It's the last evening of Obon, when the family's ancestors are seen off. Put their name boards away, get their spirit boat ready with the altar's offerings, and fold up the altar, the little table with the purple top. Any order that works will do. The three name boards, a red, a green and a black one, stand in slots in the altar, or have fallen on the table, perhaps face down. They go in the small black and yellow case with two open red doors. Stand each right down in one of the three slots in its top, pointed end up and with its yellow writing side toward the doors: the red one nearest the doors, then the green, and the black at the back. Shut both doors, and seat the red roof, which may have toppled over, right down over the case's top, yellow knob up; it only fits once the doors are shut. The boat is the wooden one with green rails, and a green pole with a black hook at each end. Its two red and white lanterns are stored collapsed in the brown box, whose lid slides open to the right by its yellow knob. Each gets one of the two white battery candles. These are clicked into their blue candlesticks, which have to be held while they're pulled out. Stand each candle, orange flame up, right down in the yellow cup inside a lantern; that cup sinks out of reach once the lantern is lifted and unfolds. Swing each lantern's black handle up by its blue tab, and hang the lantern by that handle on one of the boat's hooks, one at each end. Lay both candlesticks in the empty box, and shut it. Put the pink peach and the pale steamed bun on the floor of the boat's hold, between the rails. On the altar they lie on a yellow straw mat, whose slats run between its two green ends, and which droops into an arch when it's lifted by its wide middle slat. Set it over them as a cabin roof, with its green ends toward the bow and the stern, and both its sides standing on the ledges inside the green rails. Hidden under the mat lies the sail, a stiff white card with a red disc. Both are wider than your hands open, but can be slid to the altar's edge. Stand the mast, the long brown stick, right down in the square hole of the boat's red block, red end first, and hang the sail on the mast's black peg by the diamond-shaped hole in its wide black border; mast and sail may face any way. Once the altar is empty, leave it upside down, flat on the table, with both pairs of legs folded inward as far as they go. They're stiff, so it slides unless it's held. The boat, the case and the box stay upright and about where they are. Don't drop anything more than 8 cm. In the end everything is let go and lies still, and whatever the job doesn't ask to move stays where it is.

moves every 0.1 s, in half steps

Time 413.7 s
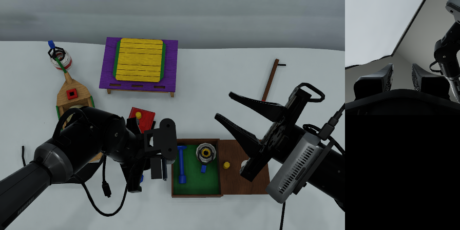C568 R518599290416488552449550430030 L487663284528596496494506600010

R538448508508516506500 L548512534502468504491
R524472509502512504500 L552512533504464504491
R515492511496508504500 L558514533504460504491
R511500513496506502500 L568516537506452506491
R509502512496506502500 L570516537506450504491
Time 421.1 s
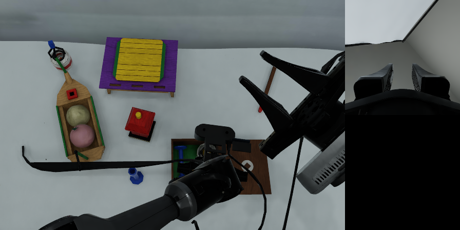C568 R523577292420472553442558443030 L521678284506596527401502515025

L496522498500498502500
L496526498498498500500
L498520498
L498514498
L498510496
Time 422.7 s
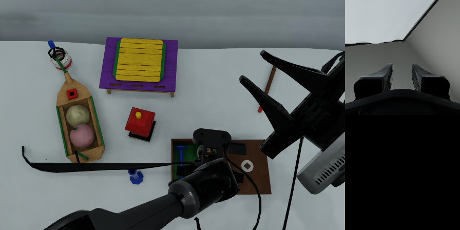C568 R523577292420472553442558443030 L521687284504597525401501513025

L507524520
L511516519504502496500
L511512517504502496500
L511510517506502498500
L509508516
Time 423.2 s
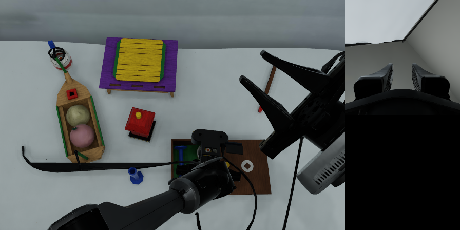C568 R523577292420472553442558443030 L521692285505597525401502513025

L509508516
L509502514
L506498510
L504496508502502498475
L502496506502502500475
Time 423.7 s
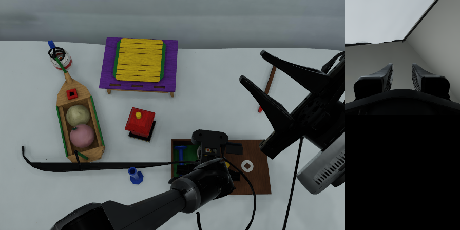C568 R523577292420472553442558443030 L521694286505596526401502513011

L500496506502502500488
L500496506502500500491
L500496506502500500491
L500496506502502500491
L500496506
L500496504
L500496504
L500496504
L500498504
L500498504
L500498504
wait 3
L503466488
L507436474498502500491
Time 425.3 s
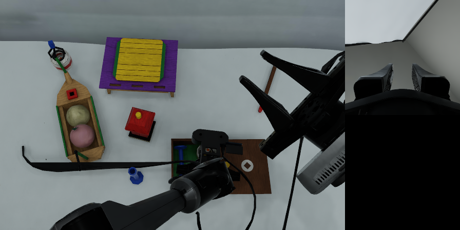C568 R523577292420472553442558443030 L521692286505596527401502514010

L509408476
L511394481498502498491
L501400486496502500491
L489408487496504504491
L469432480493516512491
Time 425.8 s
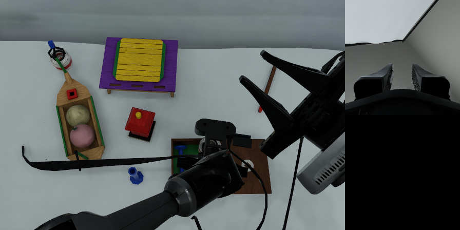C568 R523577292420472553442558443030 L521676286506596528401501516010

L452450470489526521491
L446468465485536525491
L444480461483540525491
L448484457483542523491
L450484456483544521491
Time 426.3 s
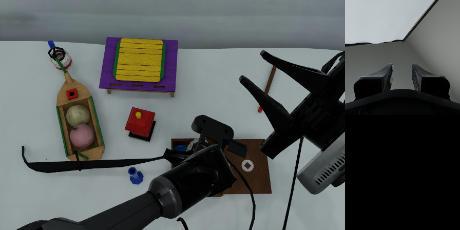C568 R523577292420472553442558443030 L512668283498597523409489540010

L452482456483544519491
L450484456483544517491
L450484456485544517491
L450484454485544515491
L450486456485546515491
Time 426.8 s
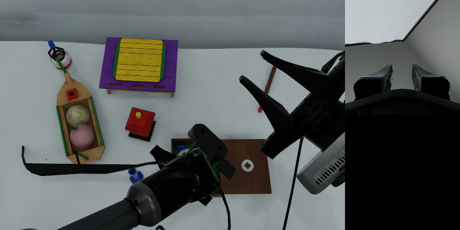C568 R523577292420472553442558443030 L501664278492598517430483570010

L450486456483546517491
L450488456485546517491
L448488457485544517491
L448492459487544517491
L450494460487546519491
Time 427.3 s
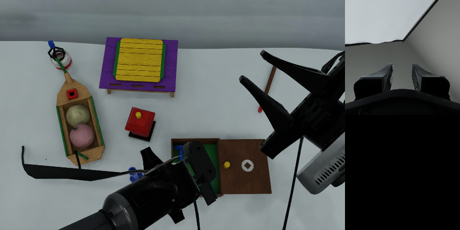C568 R523577292420472553442558443030 L492662273488598513456483588010

L450498462489546521491
L450500464491546522491
L448504467491544524491
L450506466493544526491
L450506470495544528491
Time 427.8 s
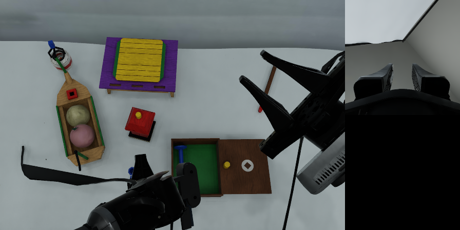C568 R523577292420472553442558443030 L482663268478596515490483598010

L451504472496544530491
L451504476498544530491
L449502479500542530491
L451502482504542532491
L453500484506540532491
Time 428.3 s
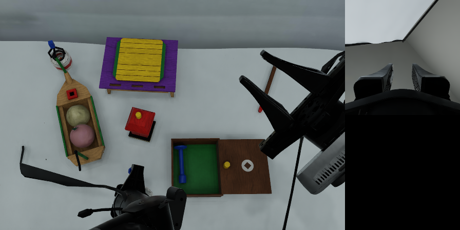C568 R523577292420472553442558443030 L473664266467591523520483596010

L455498488508540530491
L456498492508540530491
L460496496511540529491
L464496500513540527491
L466494502515540527491
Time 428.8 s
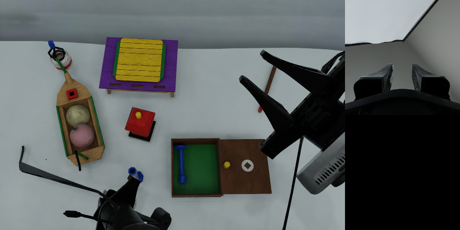C568 R523577292420472553442558443030 L464664267459581543553483583010

L466494504515540525491
L466492506517538525491
L468490506519538525491
L468490508519538525491
L470488509517538525491
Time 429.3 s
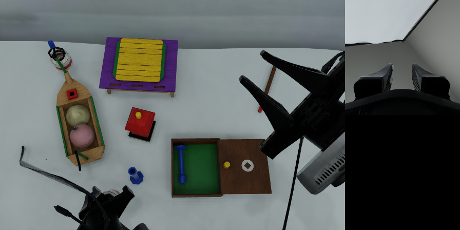C568 R523577292420472553442558443030 L458663269461567563577486562010

L471488511517538525491
L473486513517540525491
L471486519515538527491
L473486523513536527491
L481488517509524520491
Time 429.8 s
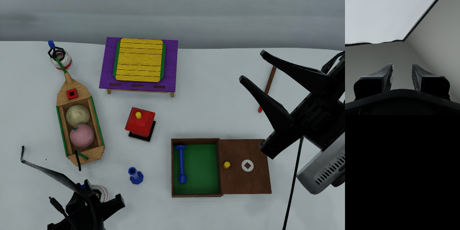C568 R523577292420472553442558443030 L453661273470555578593496538010

L485490517507512512491
L487492517504504506491
L485494517504502506491
L485494517504502506491
L485494515502502506491
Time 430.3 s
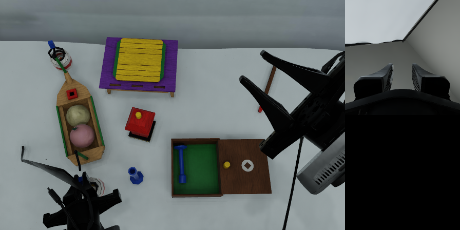C568 R523577292420472553442558443030 L452660277473553580594498533010

L485496515502502506491
L485496515502502506491
L486496509
L490496503
L490496499
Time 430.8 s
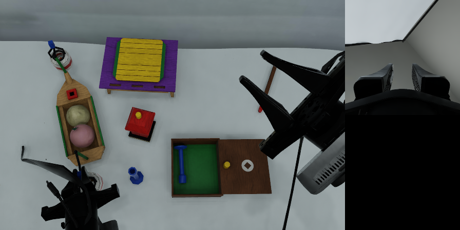C568 R523577292420472553442558443030 L452660279474553581595499531010

L490496497
L490496497
L490496497
L492496498
L492494498
L494494500
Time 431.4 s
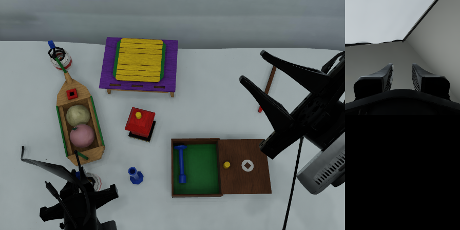C568 R523577292420472553442559443030 L451660279473552581595500531010

L496496500
hold
hold
hold
hold
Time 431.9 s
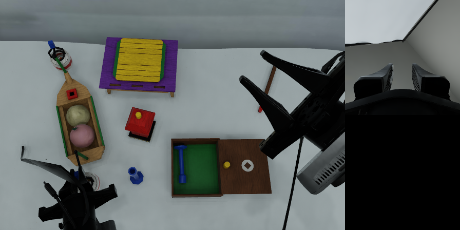C568 R523577292420472553442559443030 L450660279472552581595500532010

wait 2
L500498506502498500491
L501496512504498500491
L501494516506498502491
L503496518506498502491
L505500520
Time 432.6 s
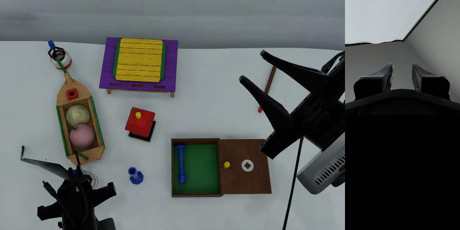C568 R523577292420472553442559443030 L449659280470550582594501533010

L507502522502502498491
L507504520
L507504522
L507506522
L509506522
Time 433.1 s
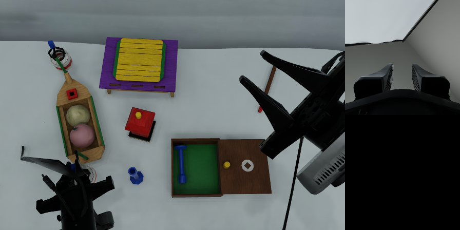C568 R523577292420472553442559443030 L448659283470548582594501534010

L509510520
L509514520
L509514516
L509516512
L506518506
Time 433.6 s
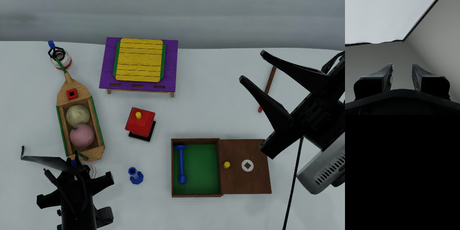C568 R523577292420472553442559443030 L448660285470548582594501533010

L506522504496502496491
L504522502
L504516502
L504508502
L504506500
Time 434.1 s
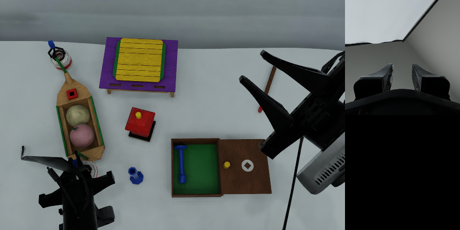C568 R523577292420472553442559443030 L448662286471549582594500533010

L504506502
L504506502
L504506502
L504506502
L504506502
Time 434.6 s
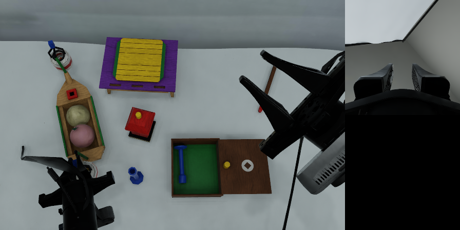C568 R523577292420472553442559443030 L448662286471550582594501533010

L504504502
L504504502
L504502500
hold
hold
L502500500502500500516
